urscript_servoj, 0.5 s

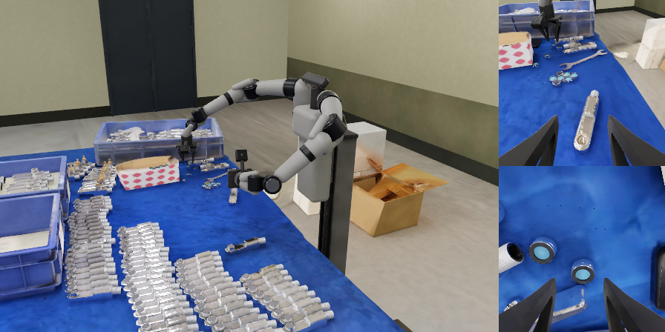R joints -78 50 -86 -63 19 19 -65, 478 -388 41, -1 0 -100, 94 -33 -1, 42. L joints -73 59 -94 -78 78 -40 -78, 401 147 151, -10 -97 -21, -99 12 -4, 44. Camera 908 1703 787, -32 -88 -34, -94 34 0
servoj([-1.3693, 0.8734, -1.4944, -1.1042, 0.3264, 0.3332, -1.1289]) # right
rq_move(136) # right
servoj([-1.2699, 1.0359, -1.6402, -1.3695, 1.3560, -0.7053, -1.3615]) # left
rq_move(129) # left

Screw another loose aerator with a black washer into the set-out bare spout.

servoj([-1.3487, 0.8894, -1.4540, -1.1258, 0.2936, 0.3374, -1.1296]) # right
servoj([-1.1347, 1.0236, -1.5927, -1.4170, 1.4967, -0.7628, -1.3760]) # left
rq_move(128) # left
